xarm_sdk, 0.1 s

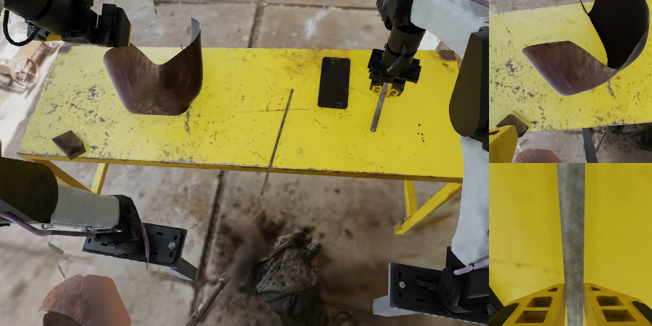R 416 -180 32, -5 -1 -100, -20 -98 2, 12. L 275 355 294, 44 1 -90, 0 -100 -1, 94. Camera -108 -14 699, 41 16 -90, 18 -98 -9
right.set_servo_cartesian([416.5, -179.9, 32.0, 178.9, 2.5, -11.4])
right.set_gripper_position(107)
left.set_servo_cartesian([275.1, 354.6, 294.0, -179.6, -26.0, -0.2])
left.set_gripper_position(850)

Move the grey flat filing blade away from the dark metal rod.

right.set_servo_cartesian([419.0, -180.8, 26.3, 179.6, 0.7, -10.8])
right.set_gripper_position(0)
left.set_servo_cartesian([275.0, 354.5, 294.1, -179.6, -26.0, -0.2])
